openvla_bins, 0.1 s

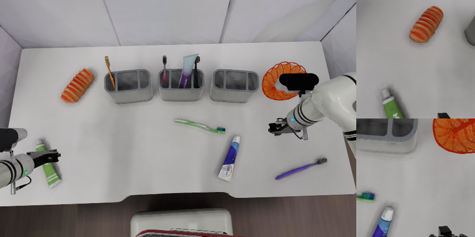R 310 44 790, -1 30 96, 100 -2 2, 0. L -379 104 770, 6 -9 99, 100 0 -6, 0. Camera 877, 1 -30 -95

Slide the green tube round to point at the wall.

128 128 128 128 128 128 0 121 137 130 120 126 129 0
